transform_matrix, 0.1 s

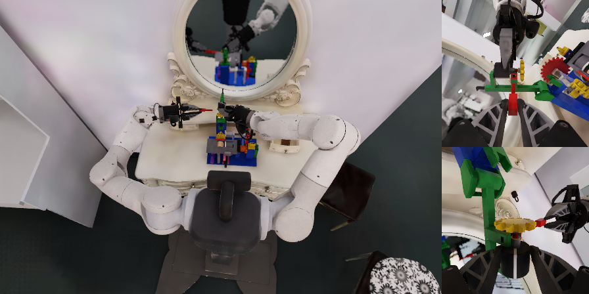R 507 35 290, 53 78 -33, -66 63 41, 35. L 500 148 268, 24 -96 -12, -52 -2 -86, 11. Camera -199 12 1242, 47 2 -88, 6 -100 1
right matrix: -0.525 -0.663 0.534 0.507 0.003 0.625 0.780 0.035 -0.851 0.412 -0.326 0.290; gripper: 0.035
left matrix: -0.823 -0.516 0.236 0.500 -0.267 -0.016 -0.964 0.148 0.501 -0.856 -0.125 0.268; gripper: 0.011

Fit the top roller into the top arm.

right matrix: -0.527 -0.663 0.532 0.510 0.000 0.626 0.780 0.036 -0.850 0.411 -0.330 0.287; gripper: 0.000
left matrix: -0.824 -0.516 0.236 0.500 -0.266 -0.015 -0.964 0.148 0.501 -0.857 -0.125 0.268; gripper: 0.000
